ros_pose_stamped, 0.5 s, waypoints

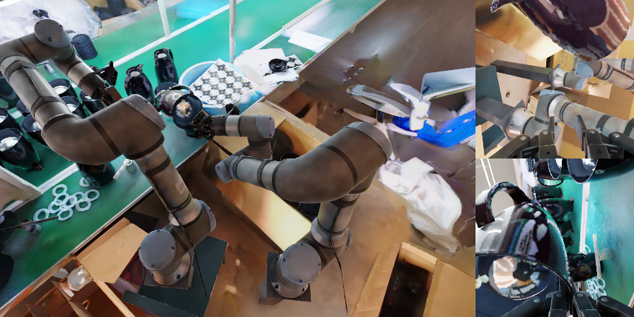R 441 194 314, 19 93 -31, -26 -26 -93, 6. L 394 397 391, -43 -78 -46, -8 -47 88, 29. Camera -191 -29 1045, 56 3 -83, 9 -100 2
right_pose: {position: {x: 0.4407, y: 0.1939, z: 0.3138}, orientation: {x: -0.793, y: 0.163, z: -0.002, w: 0.587}}
right_gripper: {position: 0.0056}
left_pose: {position: {x: 0.3938, y: 0.3969, z: 0.3910}, orientation: {x: 0.842, y: -0.149, z: -0.170, w: 0.490}}
left_gripper: {position: 0.0286}

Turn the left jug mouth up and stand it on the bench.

right_pose: {position: {x: 0.3769, y: 0.0801, z: 0.3215}, orientation: {x: -0.723, y: 0.062, z: -0.038, w: 0.687}}
right_gripper: {position: 0.0003}
left_pose: {position: {x: 0.4958, y: 0.2649, z: 0.4143}, orientation: {x: 0.709, y: -0.243, z: -0.216, w: 0.626}}
